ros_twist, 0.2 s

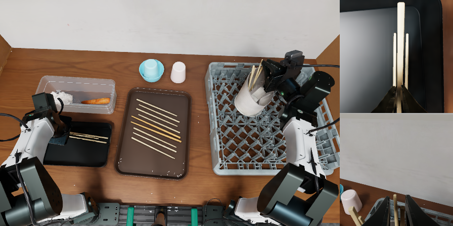R 465 -334 318, 92 37 -12, 37 -93 -3, 13. L 283 390 82, 21 21 -95, 97 -13 18, 4. Camera 8 -4 869, 43 -2 -90, 2 -100 3

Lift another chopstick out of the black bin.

right_twist: {linear: {x: -0.035, y: 0.024, z: 0.116}, angular: {x: 0.04, y: 0.02, z: 0.02}}
right_gripper: {position: 0.012}
left_twist: {linear: {x: 0.054, y: -0.168, z: 0.113}, angular: {x: 0.19, y: -0.66, z: -0.98}}
left_gripper: {position: 0.000}
